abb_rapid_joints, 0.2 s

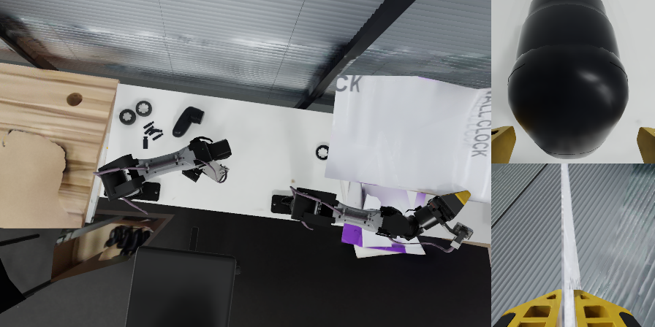R joints -97 73 51 67 -42 109, 74 -647 481, 61 -58 54, 18 -55 -81, 5. L joints -63 94 61 -59 0 54, 121 71 59, -2 4 -100, -89 45 4, 84. Camera 6 -6 1390, 10 -7 -99, 10 -99 8
T_ROB_R: MoveAbsJ [-96.7,72.5,51.0,67.2,-42.3,108.5], vmax, fine, tool0;
T_ROB_R: g_MoveTo 4.9;
T_ROB_L: MoveAbsJ [-63.4,94.4,61.2,-59.4,0.4,53.9], vmax, fine, tool0;
T_ROB_L: g_MoveTo 84.0;

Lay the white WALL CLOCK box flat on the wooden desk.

T_ROB_R: g_MoveTo 0.0;
T_ROB_L: MoveAbsJ [-63.3,91.6,68.3,-67.5,0.3,54.1], vmax, fine, tool0;
